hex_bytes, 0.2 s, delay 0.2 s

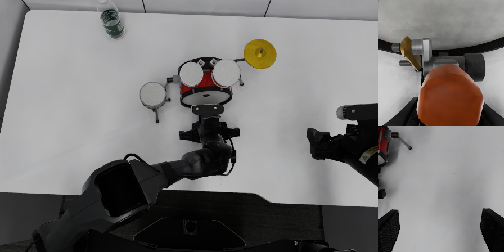R 290 590 149, -7 82 57, 99 2 10, 76. L 53 849 237, -4 82 57, 100 1 7, 45. Camera 864, 0 96 27, 100 0 0

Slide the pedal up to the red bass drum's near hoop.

8008008008008008003D8800800800800800800FFF
